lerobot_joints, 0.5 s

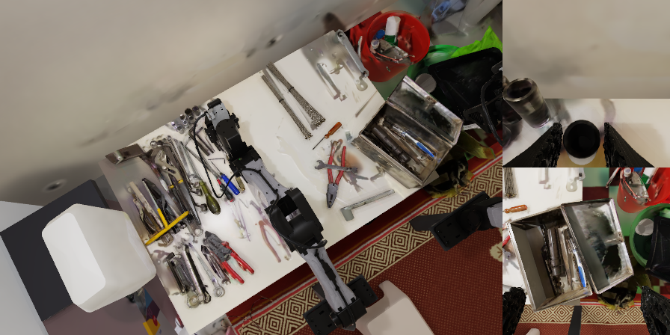R joints -13 78 98 -85 -6 -12, 274 -272 306, 44 1 -90, 0 -100 -1, 94. L joints 1 155 112 20 3 2, 702 240 17, 91 -3 -40, -3 -100 -1, 35. Camera 316 335 1032, 16 -10 -98, -53 -85 0
{"right_j1.pos": -13.1, "right_j2.pos": 77.5, "right_j3.pos": 97.9, "right_j4.pos": -84.8, "right_j5.pos": -6.1, "right_j6.pos": -11.8, "right_grip.pos": 100, "left_j1.pos": 1.4, "left_j2.pos": 155.0, "left_j3.pos": 111.7, "left_j4.pos": 19.9, "left_j5.pos": 2.6, "left_j6.pos": 1.7, "left_grip.pos": 37}

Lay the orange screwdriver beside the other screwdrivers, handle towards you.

{"right_j1.pos": -13.1, "right_j2.pos": 77.5, "right_j3.pos": 97.9, "right_j4.pos": -84.8, "right_j5.pos": -6.1, "right_j6.pos": -11.8, "right_grip.pos": 100, "left_j1.pos": -0.4, "left_j2.pos": 130.8, "left_j3.pos": 93.2, "left_j4.pos": 9.1, "left_j5.pos": 4.7, "left_j6.pos": 6.1, "left_grip.pos": 37}
